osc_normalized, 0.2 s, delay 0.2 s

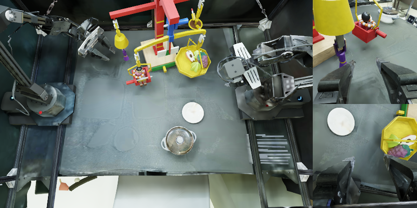R 28 -255 219, 5 42 -91, 91 35 21, 52. L 194 196 115, -50 -82 -29, -86 49 11, 37. Camera -257 -3 828, 29 0 -96, -2 -100 0

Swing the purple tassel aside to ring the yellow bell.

[0.000, 0.000, 0.000, 0.000, 0.000, 0.000, -0.63, 0.042, -0.014, -0.012, -0.025, -0.016, 0.012, -0.15]
